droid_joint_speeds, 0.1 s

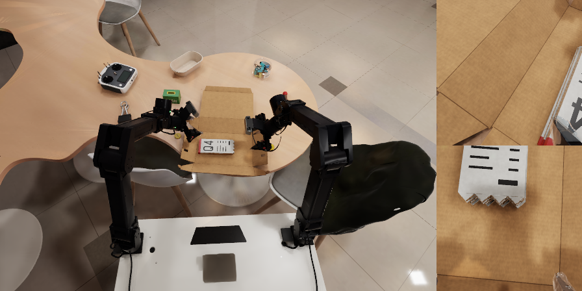R joints 7 110 79 -48 -33 -76, 380 -163 67, 4 56 -83, 100 -7 0, 86. L joints -15 117 78 -9 38 38, 465 79 61, 32 -71 -62, -91 -42 0, 87. Camera -145 12 875, 53 -3 -85, -5 -100 1

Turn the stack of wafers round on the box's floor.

[0.70, 0.11, 0.36, -0.14, 0.73, 0.60, 0.00, 0.11, 0.06, 0.06, 0.29, -0.37, -0.51, 0.00]
